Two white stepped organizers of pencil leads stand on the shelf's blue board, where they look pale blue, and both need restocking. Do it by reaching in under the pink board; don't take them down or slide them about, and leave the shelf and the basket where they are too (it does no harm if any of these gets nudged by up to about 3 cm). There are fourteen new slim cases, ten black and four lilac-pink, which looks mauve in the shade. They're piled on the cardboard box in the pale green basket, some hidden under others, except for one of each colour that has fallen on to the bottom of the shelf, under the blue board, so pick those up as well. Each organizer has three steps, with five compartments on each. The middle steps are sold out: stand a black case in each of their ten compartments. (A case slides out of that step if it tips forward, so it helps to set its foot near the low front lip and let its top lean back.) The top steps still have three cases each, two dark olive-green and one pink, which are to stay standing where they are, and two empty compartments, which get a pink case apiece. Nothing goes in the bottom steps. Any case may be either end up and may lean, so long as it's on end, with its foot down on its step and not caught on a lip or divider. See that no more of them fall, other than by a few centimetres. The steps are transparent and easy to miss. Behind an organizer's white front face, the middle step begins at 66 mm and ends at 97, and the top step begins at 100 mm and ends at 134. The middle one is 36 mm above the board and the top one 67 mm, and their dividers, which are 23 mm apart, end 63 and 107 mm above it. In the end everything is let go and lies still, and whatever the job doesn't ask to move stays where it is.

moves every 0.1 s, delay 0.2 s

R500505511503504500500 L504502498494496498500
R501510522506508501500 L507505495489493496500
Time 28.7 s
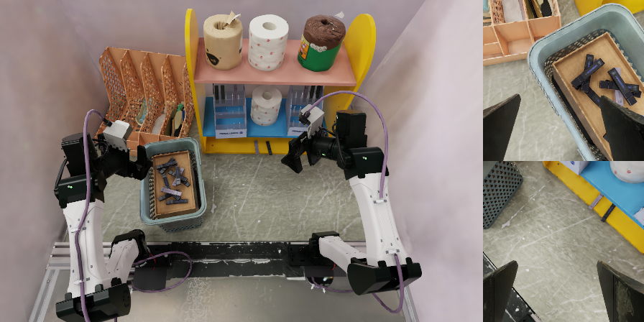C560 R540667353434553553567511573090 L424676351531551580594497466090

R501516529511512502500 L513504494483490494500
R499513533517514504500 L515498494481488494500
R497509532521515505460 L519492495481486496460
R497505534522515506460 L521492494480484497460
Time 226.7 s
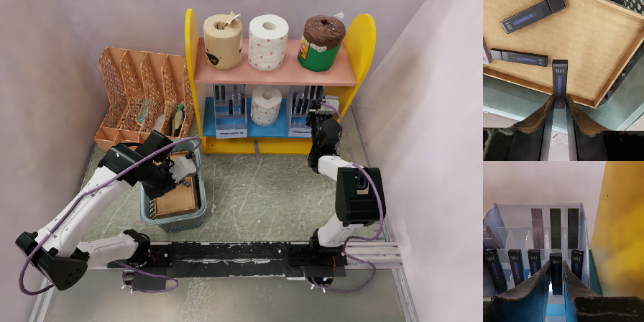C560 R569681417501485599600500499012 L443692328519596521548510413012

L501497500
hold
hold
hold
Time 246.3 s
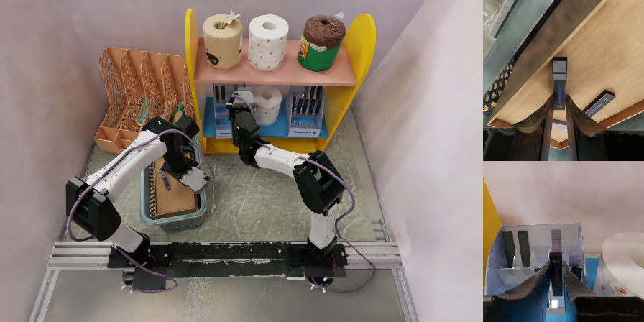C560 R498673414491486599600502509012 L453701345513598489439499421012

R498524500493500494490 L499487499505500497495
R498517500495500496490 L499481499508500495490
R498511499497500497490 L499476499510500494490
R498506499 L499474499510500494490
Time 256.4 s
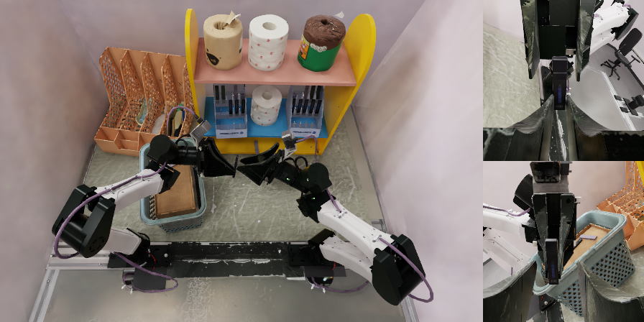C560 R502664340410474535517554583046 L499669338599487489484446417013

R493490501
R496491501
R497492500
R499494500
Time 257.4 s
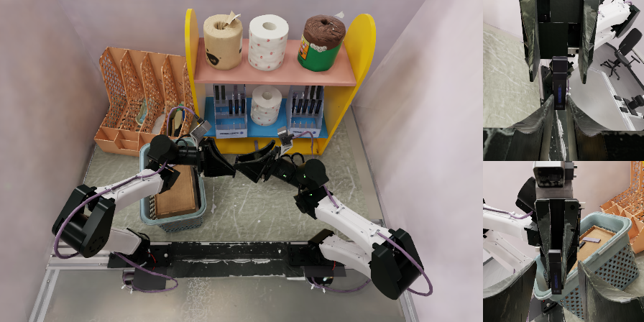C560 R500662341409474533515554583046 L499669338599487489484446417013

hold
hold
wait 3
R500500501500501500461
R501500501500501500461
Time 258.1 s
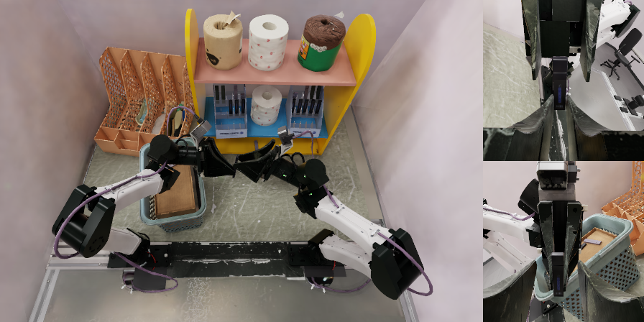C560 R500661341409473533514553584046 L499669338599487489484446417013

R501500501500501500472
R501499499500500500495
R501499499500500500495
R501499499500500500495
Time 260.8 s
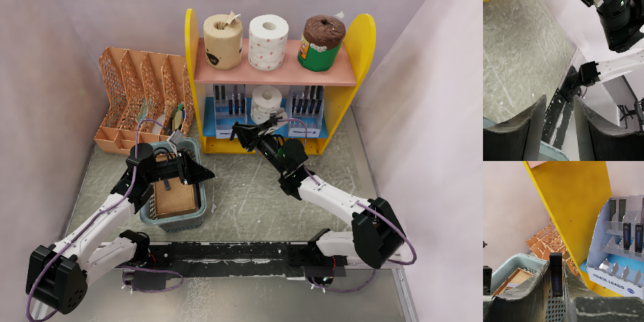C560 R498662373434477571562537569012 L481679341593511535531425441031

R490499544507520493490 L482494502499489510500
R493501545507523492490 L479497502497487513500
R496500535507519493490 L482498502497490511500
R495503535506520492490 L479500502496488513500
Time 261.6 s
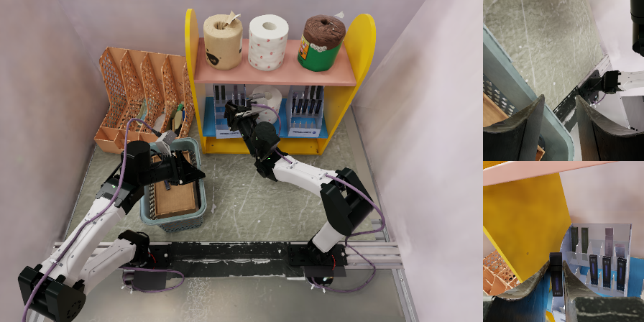C560 R491662394456478587584524549012 L472683342579535550557428461035

R492523522500504495490 L467502498489484517500
R496512512501502498490 L467504498487484517500
R499503507 L468505497486484517500
R500499504 L469504497485484516500
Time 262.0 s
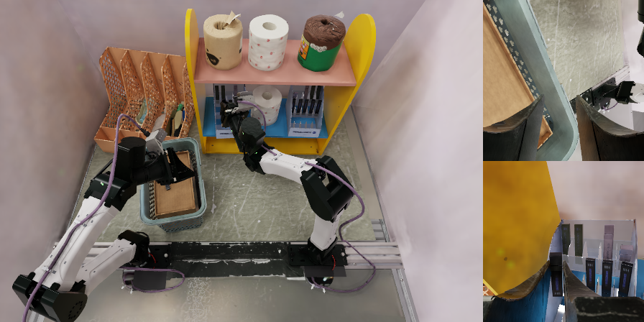C560 R486670404462482591589518541012 L462683341561554558574435482035

R501499503 L470503496484484516500
R500501503 L472502496483484515500
R500502502 L473501496483484515500
R500503502 L475500496483485516500
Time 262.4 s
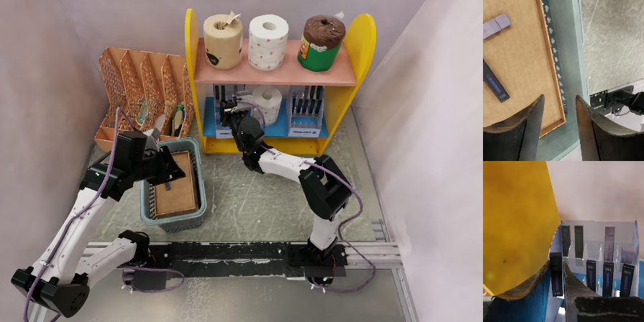C560 R486670405463480591589518541012 L454685341543571556585448502035

R500502501 L477499495484486515500
L482499496488489511500
L485499495490490509500
L487498496492492508500
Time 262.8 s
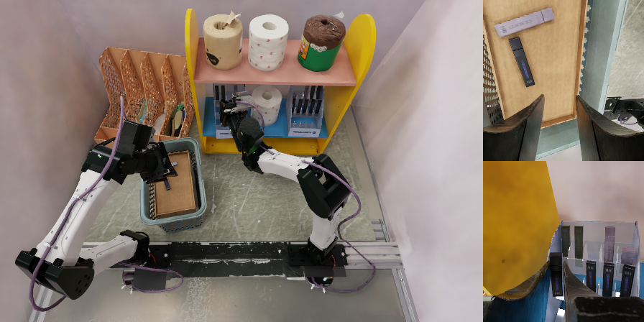C560 R486670405463480591590517541012 L447685340523585547590463522035

L488495499493492508500
L491495500494493506500
L492495502495493505500
L493495504496494504500
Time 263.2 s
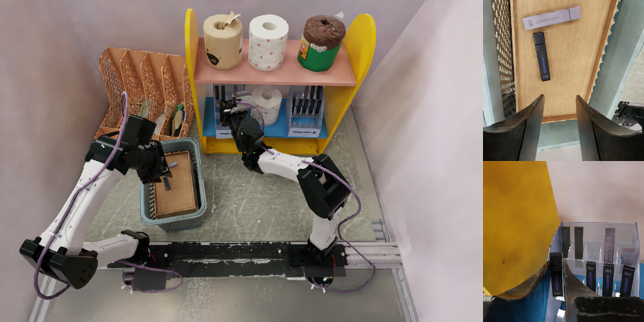C560 R486670405463479591590517541012 L443686339512591539591474533035

L495495504498495502500
L497495503499497501500
L498495502
L499494502
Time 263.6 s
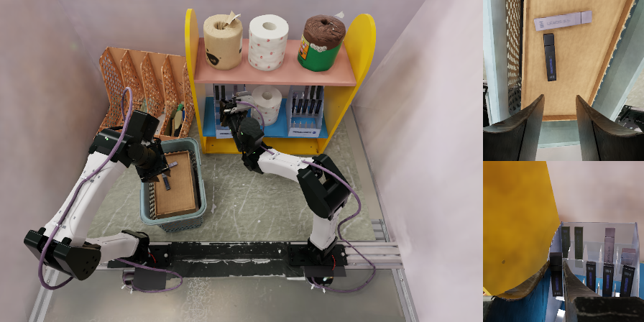C560 R486670405463479591590517541012 L441686340506594535591480537035

L500494503
L500494503
L500495503
L500497502
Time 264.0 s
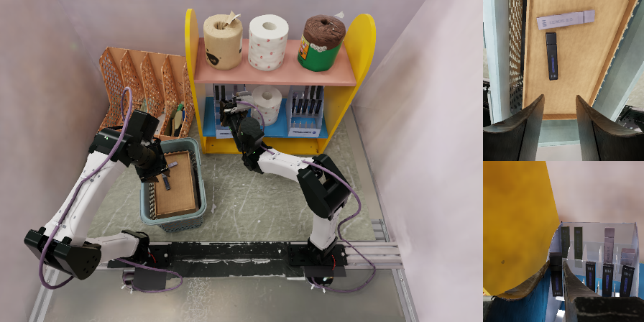C560 R486670405463479591590517541012 L441686339506594534590481538035

hold
hold
hold
hold
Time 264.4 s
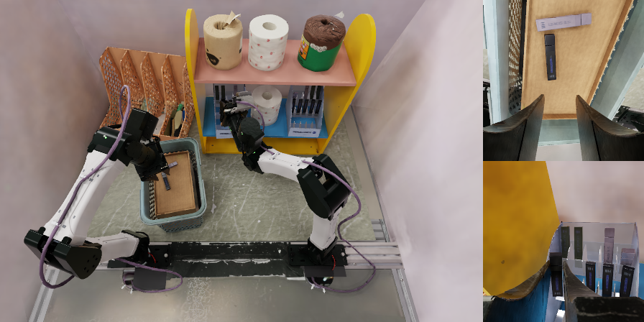C560 R486670405463479591590517541012 L441685340506593535590480539035

hold
R497501508 L499510499497500501500
R495500515500501500490 L498519498492499503500
R492502517 L498529498488499504500
R491503514 L498535498484499505500
R492503509 L498535496485500505500
R494501505 L498529496487500504500
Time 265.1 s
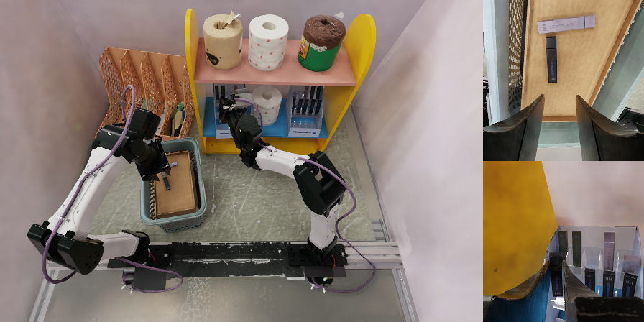C560 R485671409464479591590517539012 L441688341504595530590484541035

R495499503 L498525494489500504500
R496500502 L499521495491500503500
R496499502 L499520494491500503500
R496498501 L499519494492500503500
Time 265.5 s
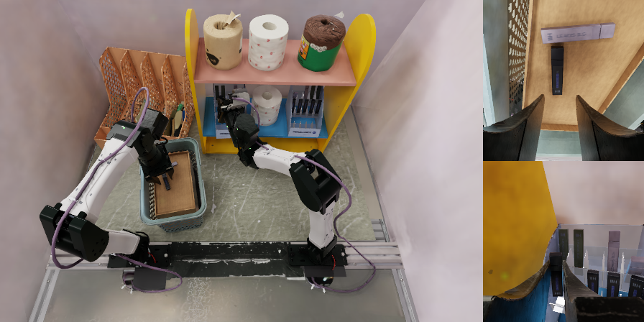C560 R483672411464480591590517539012 L441695341500598519590492542035

R497496501 L499518494492501503500
R497494500 L498516494493501502500
R497494500 L499514495494501502500
R497495500 L499511496495501501500
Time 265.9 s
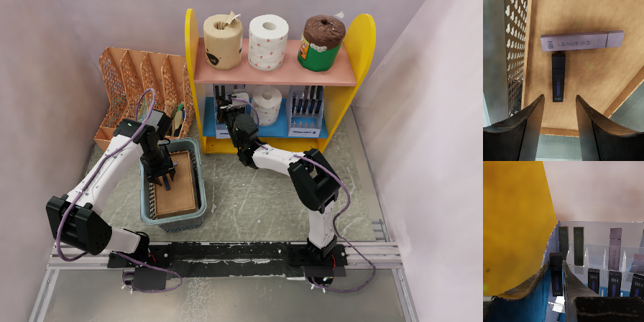C560 R483674411464481591590517539012 L441699341498599513590496543035

R498496500 L500510496496501501500
R498497499 L499509496496501501500
R498499499 L499507496497501501500
L499507496
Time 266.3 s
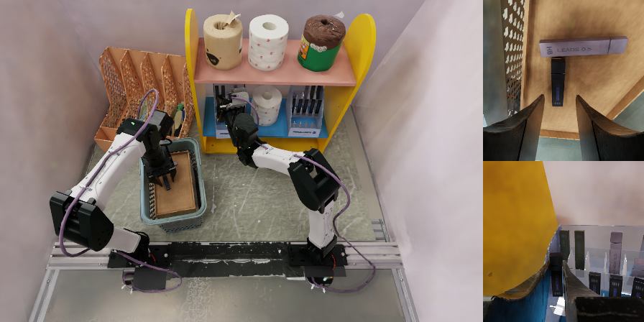C560 R483673412464480591590517539012 L441700341497599510590498543035

L499506496
L499506496
L499506496
L500505496
L500503497
L500502499
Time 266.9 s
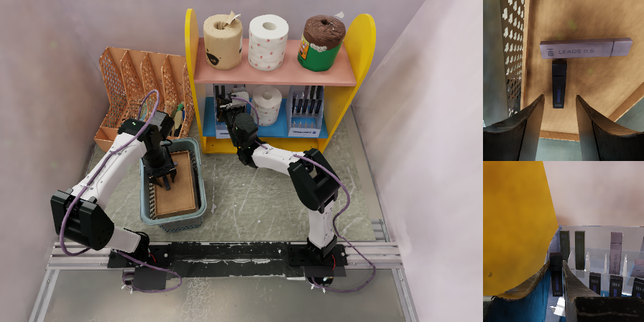C560 R483672412464480591590517539012 L441701341496600509590499543035

hold
hold
hold
R500505501499500499490 L500500500500500500472
R499510501498500498490 L500500500500500500472
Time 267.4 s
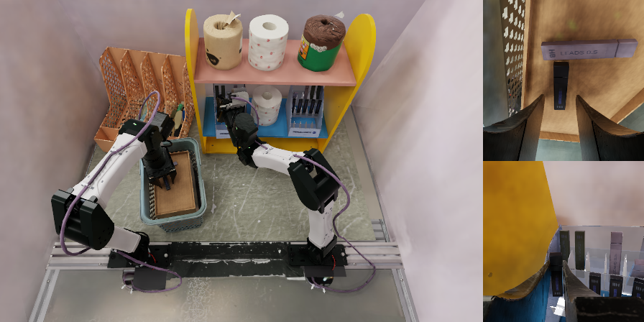C560 R483672412464480591590517539012 L440702341496600508590500543035

R499516501497500497490 L500500499500500500481
R498521502496500497490 L499500498499500501495
R499523502496500496490 L498493498503500499495
R499526501496500496490 L498486498506500498495
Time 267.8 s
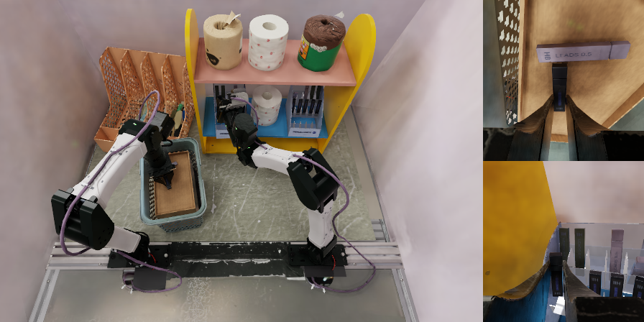C560 R482674412464481591590517539012 L441702342497600509590498543012

R499520500496500497490 L498480498509500497490
R500515499497500497490 L499475498512500496490
R501511499498500498490 L499475498512500496490
R502510499 L500477499511500497490
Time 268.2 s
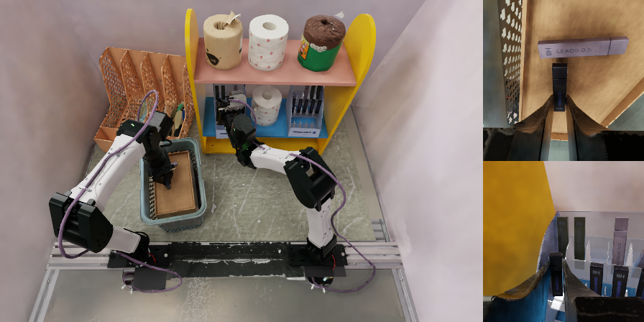C560 R482678413464483592591516539012 L441700341498599512590496543012

R502510499 L500481500508500497490
R501510498 L500482501507500498490
R501510498 L500482501507500497490
R501509498 L501479502509500497490
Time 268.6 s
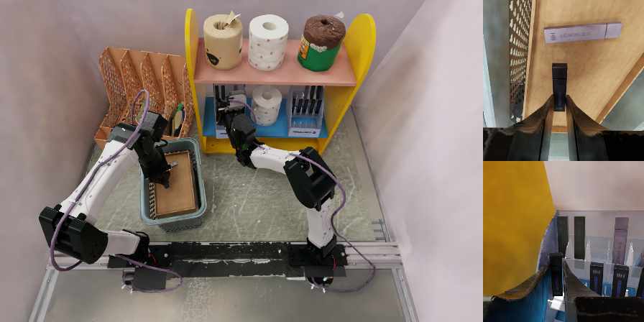C560 R482679413464484592591516539012 L440696340500598519590492542012

R501507499 L501477502510500496490
R501504500 L501479502509500497490
R501502500 L502481503507500497490
L502484504506500498490
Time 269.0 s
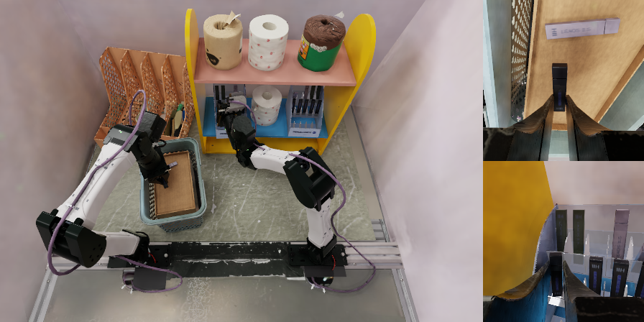C560 R482680413463485592591515539012 L440694339501598522590490542012

L502485504505500498490
L502486503505500498490
L501487503505500498490
L501489503505500498490
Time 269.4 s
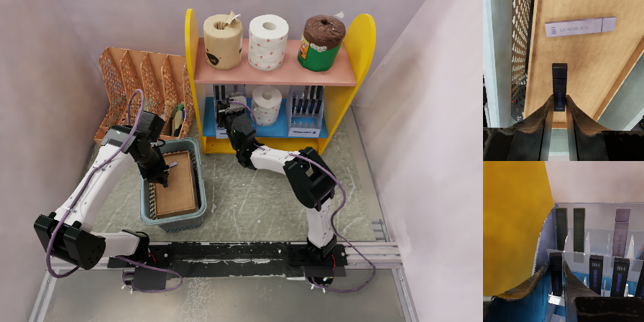C560 R482681412463485592591515539012 L440693340501597524590488542013

L501493501503500499490
L501496500
L501498500
hold
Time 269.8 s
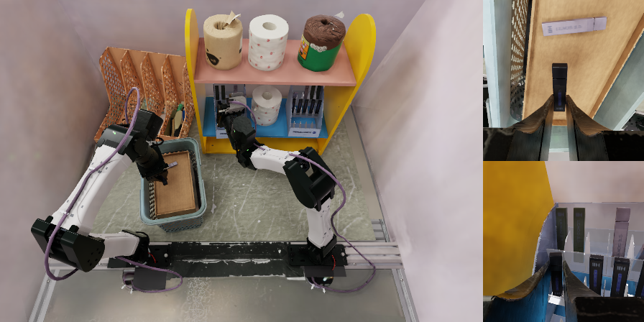C560 R482681412463485592591515539012 L440690340503596528590486541013

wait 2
R500500500500500500514 L504495502504502496490
R500500500500500500507 L508490503508504492490
R500496500500500500506 L514485504513508487490
R500493500501500501500 L520483504516511483490
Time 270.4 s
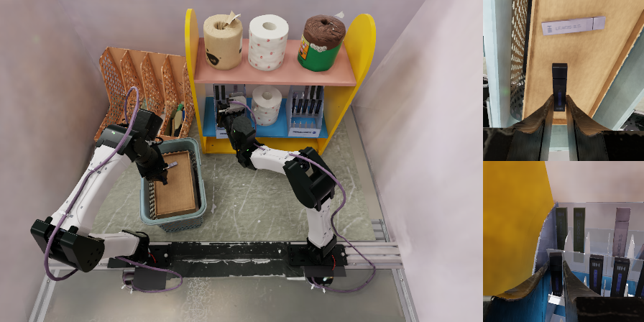C560 R482681412463485592591515539017 L440690340503596529590485541013

R500490500 L524486505517513481490
R500486499502500502500 L527491505516515481490
R503481491503499502500 L530492507516517481490
R506476482503498503500 L532491509517518481490
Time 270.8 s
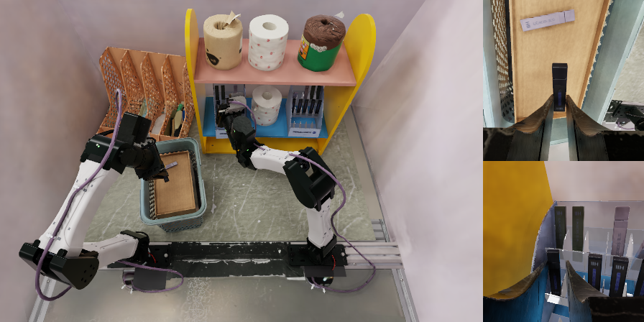C560 R482681412463486592591515539019 L444683340518588543589467530013

R510472469503496503500 L532490509517519481490
R512463458504494504500 L533489509517519482490
R508461463505494505500 L527491508514516486490
R506464460504490507500 L527491508513516487490
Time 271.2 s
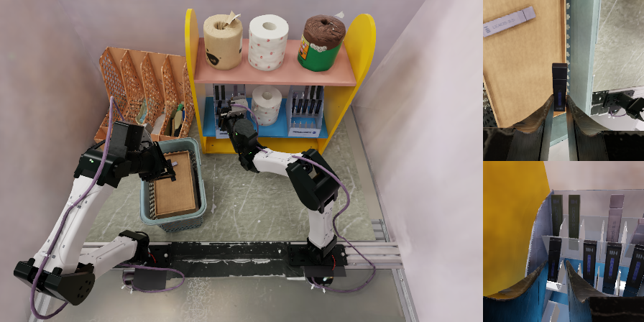C560 R485683408462489592591514539019 L450681340537577552586450512013

R506473459501487508500 L527492507512516488490
R507482456499485507500 L527492505512516488490
R507478453499481510500 L530491504512517487490
R508475452498478512500 L533489503513518486490
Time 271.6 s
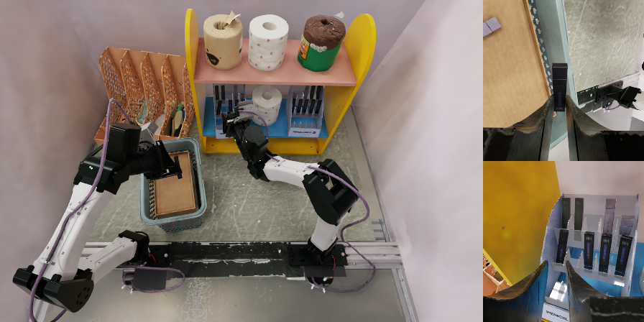C560 R489677397456487589588515545019 L456678341551567555581441497013

R506480459498480511500 L531490502512517487490
R508483460497481511527 L531491502512517487490
R509486459497481511527 L530490501512517487490
R511490455496480510520 L530490500512518487490
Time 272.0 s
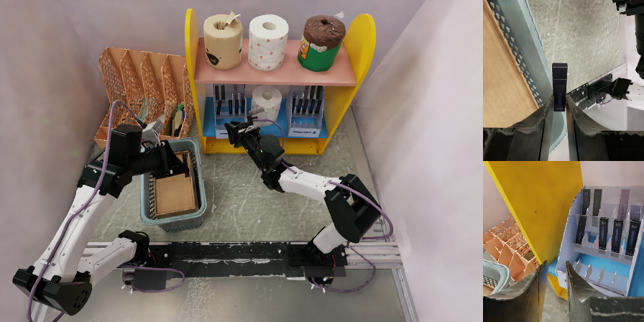C560 R492673384443485581577523559023 L462676342563556554574434483013

R513487453496481510500 L531489499512518487490
R514484452497481511500 L531489498512518487490
R515486451497482511500 L531489498512518487490
R510490464497486508500 L524492498509515489490
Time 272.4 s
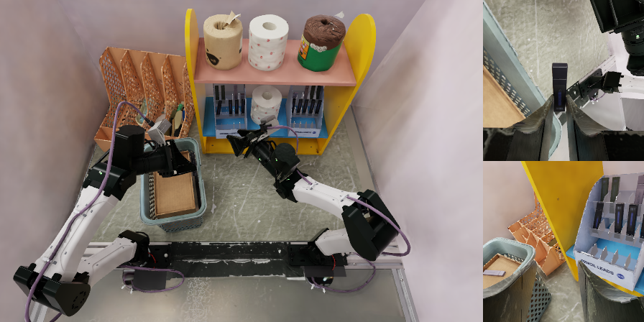C560 R497672372432484571565530569046 L468674342574545550564430469013

R510491464497486508500 L523492498508515489490
R511492462497486508500 L524494497508515488490
R516496456496485509500 L527496496508517488490
R512493465497488508500 L523499496506514490490
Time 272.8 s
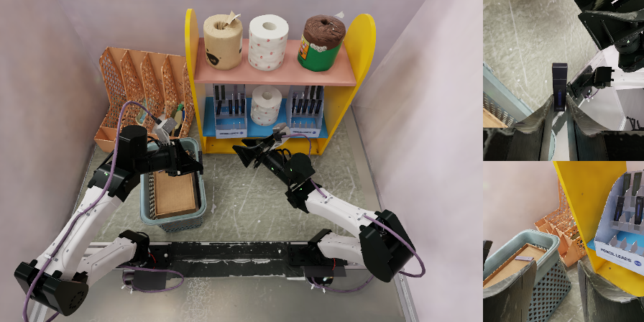C560 R501670361425480562554536576046 L474671342582535545554429456013

R511490464497486508500 L522496496506515490490
R511494463496485508500 L522496495507516489490
R515498457495484509500 L523497493508517488490
R516494455494483510500 L526498491509520487490
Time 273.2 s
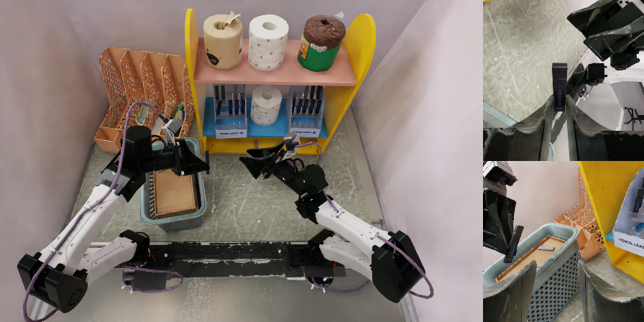C560 R506668350420475554542540581046 L479669342589526538544428446013

R515491457494482510500 L527496490511523486490
R510493470494486507500 L521495491509519489490
R498496487494490503500 L519496490511520489490
R487495501494493500500 L518497488512521489490
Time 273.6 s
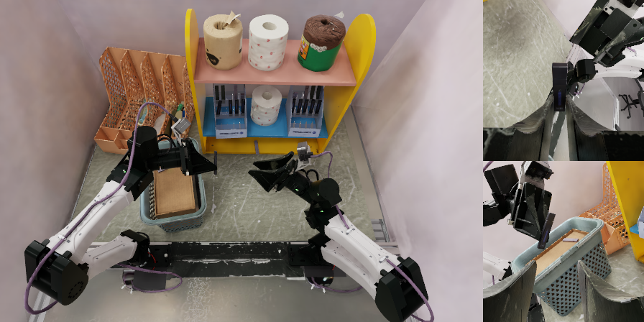C560 R512666338416468544527545585046 L485669342595515527529429436013

R488495505495496499500 L521499487514524488490
R492489504498497501500 L521502487515525489490
R497485499501498502500 L519502486515523490490
R499482497503499503500 L515500486514521492490
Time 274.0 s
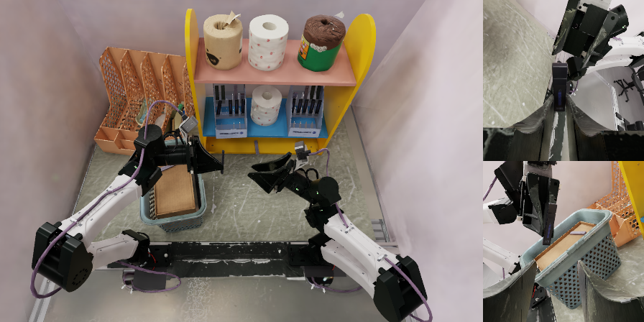C560 R511669338413473542524551583046 L491668341599504512512434426013

R499482497503499503500 L512501486512518493490
R499483497503499503500 L508502488509514495490
R500485497502499503500 L508501491507511496490
R500491498 L508502493505509498490
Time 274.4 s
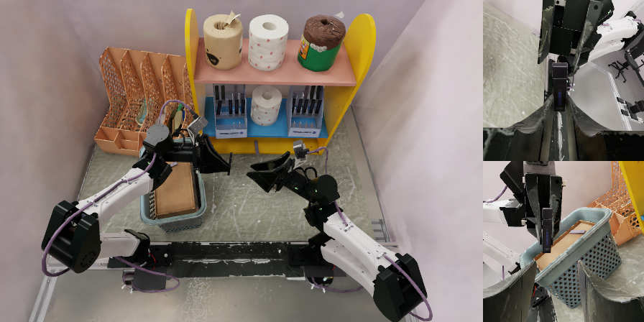C560 R510668338413472541523551583046 L495668340600497496495442419013

R500496499 L510503495503508499490
L510503497502507499490
L507501497502506499490
L504500496502505499490
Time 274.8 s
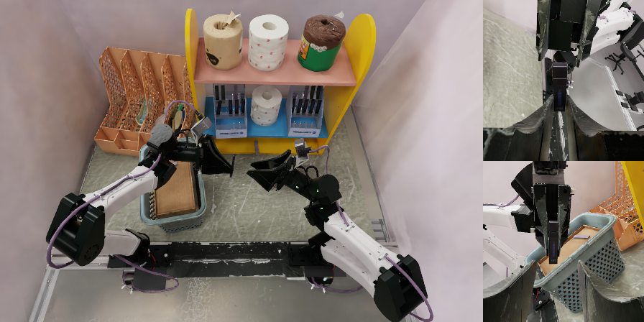C560 R510665338413470540521550584046 L497668339599495489489444418013

L502499496502504499490
L502499496502504499490
L502500496502504499490
L502500497502503499490
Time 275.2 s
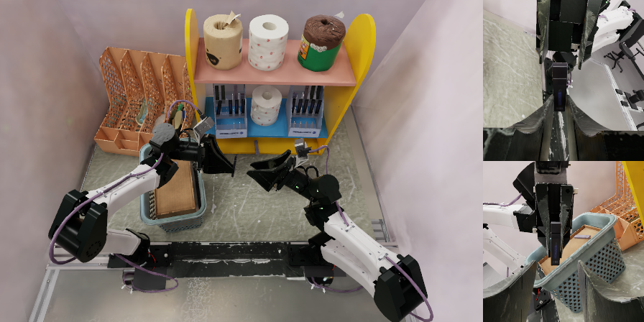C560 R510665338413470540521551584046 L498668339599495488487445417013

L502501497
hold
hold
hold
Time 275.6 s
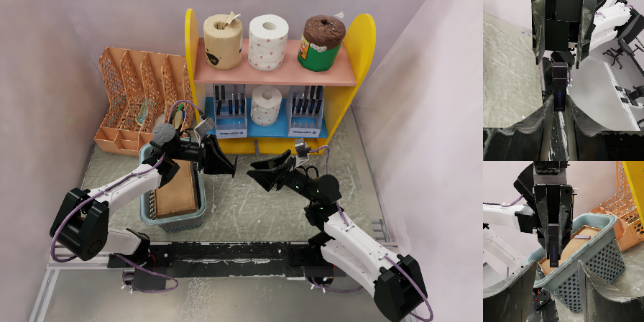C560 R510665338413470540521550584046 L499668338599495485484447417013

hold
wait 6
R492496502499498499500
R485493503499496499500
R485492503499496499500
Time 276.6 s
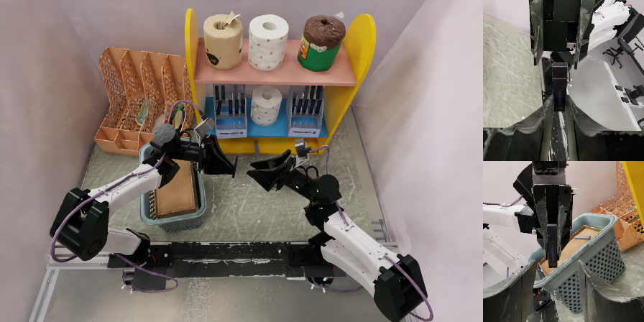C560 R510665338413470540521550584046 L499668338599494484484447416013

R486494505498497499500
R489495505499497499500
R489490503
R490491504500498500500
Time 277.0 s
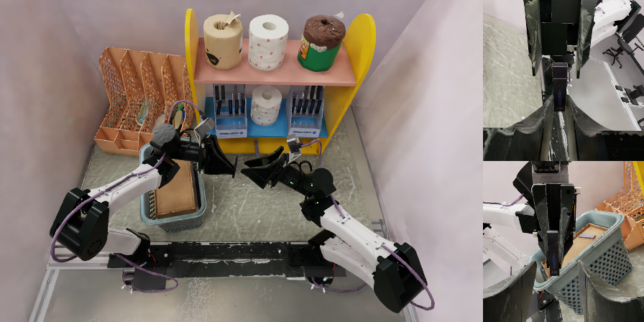C560 R505664339411472536518552583046 L499668338599494484484447416013

R491493502
R493493503500499500500
R494493503
R494494504500499500500
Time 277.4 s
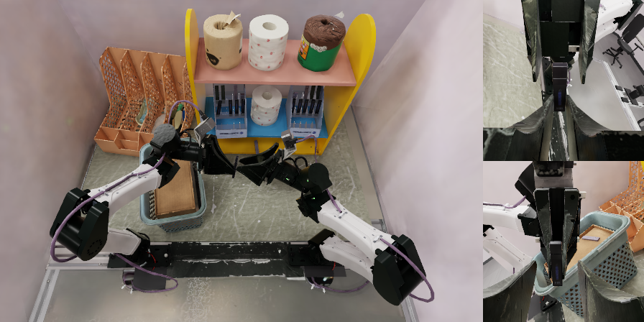C560 R502662339410473534515553584046 L499668338599494484484447417013

R494496504
R496497504
R498497502
R500495500
